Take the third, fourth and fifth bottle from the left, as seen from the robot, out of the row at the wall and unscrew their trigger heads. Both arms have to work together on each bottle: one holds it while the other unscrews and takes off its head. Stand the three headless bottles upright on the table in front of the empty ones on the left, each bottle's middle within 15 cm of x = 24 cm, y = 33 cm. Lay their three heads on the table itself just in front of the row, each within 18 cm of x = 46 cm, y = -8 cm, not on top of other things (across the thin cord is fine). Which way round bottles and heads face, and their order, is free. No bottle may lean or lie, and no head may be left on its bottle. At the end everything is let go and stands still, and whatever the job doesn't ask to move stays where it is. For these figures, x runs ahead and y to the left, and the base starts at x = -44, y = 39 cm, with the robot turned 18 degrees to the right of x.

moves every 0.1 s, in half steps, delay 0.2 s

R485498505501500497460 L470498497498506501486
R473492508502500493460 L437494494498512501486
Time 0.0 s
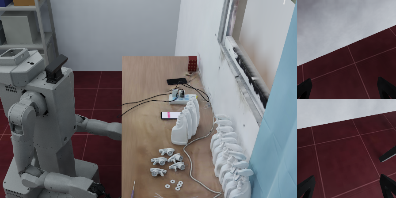C534 R470921569573561468470486405089e327894622 L512922705579559483469514406089e363894744 E500524

R471496509502500493461 L439496498499512503493
R466500506505500494481 L434506502501512504500
R465494509506500492500 L429500499499514503500
R463488507503502491500 L422488493496516501500
R474498504502502493500 L448498500498510501500
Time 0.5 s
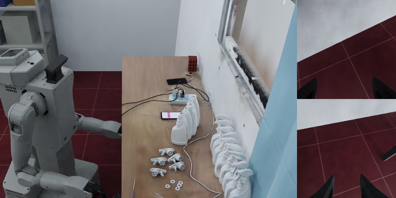C534 R463920572576558471471490405035e320894624 L499920703576560474460512409075e355893750 E500524

R469498510504500492500 L447502498501510502500
R464490511505500490500 L434498496499514503500
R455480510505500488500 L422488493498516501500
R467496508503500495500 L446498500500510500500
R471488507503500495500 L442504497499510503500
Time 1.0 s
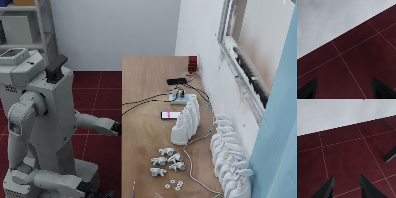C534 R455917574581553473472495404035e311893627 L485918702572559464449509414075e345890759 E500524

R474470504503500491500 L431498494499514503500
R468458506502500487500 L424488492498516501500
R476478503502502493500 L446498500498510501500
R483478505503500495500 L445502498499510503500
R488462502501500491500 L434496496499514503500
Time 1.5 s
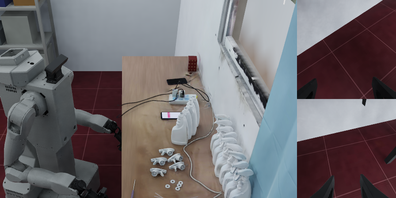C534 R448912577584548475473498404035e302891630 L470918702567560456441507420075e334885769 E500524

R487446498499500490500 L422488493496516501500
R491466499500500494500 L445496498498510501500
R496470499501500496500 L443502499499510503500
R499458496500500494500 L432498496499514503500
R498444494500500492500 L422488493498518501500
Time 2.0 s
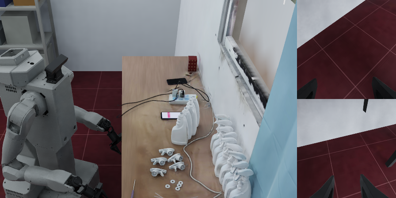C534 R446904578586544477474500403035e299890631 L457918701561561449433504426075e325879777 E500524

R498464494 L444498496501510502500
R498466494499500496500 L444494496499510503500
R499458496499500496500 L436484495496512501500
R500444494498500492500 L424476492496516499500
R500462494498500494500 L445492498499510503500
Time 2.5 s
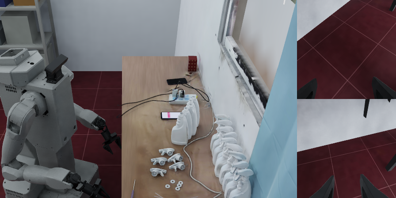C534 R446894578588541477475500403035e298890630 L443914699555559440425503434075e319872784 E500524

R500456494500498494500 L444466496498512501500
R500434494500498492500 L431436492496514499500
R502414493497498490500 L436400489492514496500
R505412494497498490500 L448398495493510498500
R505414494497498490500 L474390496492504496500
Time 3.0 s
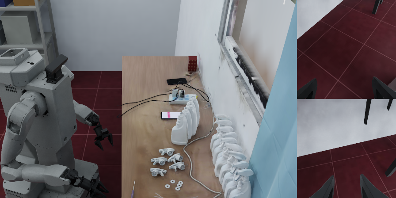C534 R445880578591537479477500403035e299890628 L427903697547557432418500443075e312863791 E500524

R502414493496498489500 L489382493492502494500
R503414495498498488500e516502470 L493382492492500496500
R502416493499498490500e516502466 L496382493494500495500
R502416493497498490500 L496380493494500494500
R502412493496500489500 L498380492492500494500
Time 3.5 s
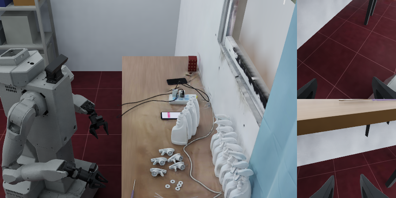C534 R445861579594530482481501402035e303891622 L424876696547552429417499444075e309859795 E500524

R510400497500498500500 L498382492492500494500
R516386497502496512500e537454283 L500380492493500492500
R524364495501496516500e529386162 L500378494493500492500
R522352495500496525500e528320120 L502376493491500492500
R536340501501492535500e559268111 L511380495489502493500
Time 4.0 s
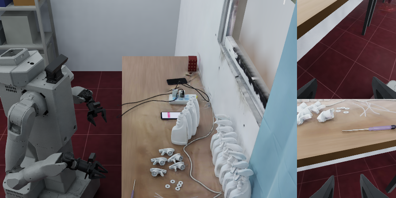C534 R447842578595528483482502402035e311889609 L423848695548546426417498445075e313862793 E500524

R511398503498496526500e487264150 L501464497499500496500
R525382499497496532500e532262174 L500456500501496497500
R537376497499496542500e574258198 L498434501497502503500
R532400494498498540500e554252230 L500424500499498498500
R558388484496500541500e598256256 L508408498496500493500e511462467
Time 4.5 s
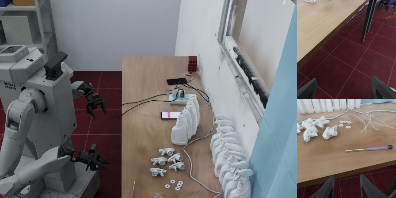C534 R451828580594532488485504401035e313873582 L424833695548543423416497446075e318862789 E500524

R548420479495502539500e567264286 L493436498500496500500e475440472
R571416474497502539500e602278317 L506416500495498497500
R558438469496504533500e570292348 L500434500499496496500
R544458467495506525500e544314373 L496458499503494497500e465434488
R554460464496506520500e551336402 L496450501502494499500e477440486
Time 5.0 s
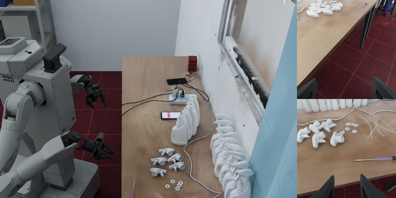C534 R458813582589544491489503401035e322846559 L426817694550538423417499445075e319853784 E500524

R568456462497508516500e565362432 L497430499494502502500
R554464471499506509500e544384453 L500440500499498498500
R564452476500504506500e555400468 L502436499501496496500
R542454479 L498452501
R551442482 L497438499
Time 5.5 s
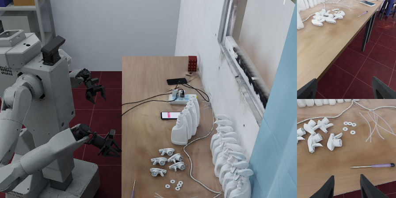C534 R469810579583555489487500401035e331821546 L426807694552539424418500443075e317843782 E500524

R563452493503502501500e556428493 L502428499495502497500
R547472496e536416482 L500440500497498499500
R553452488500504500500e543412484 L500436500
R539446477497506499500 L500452500
R551444482 L500438500499498496500
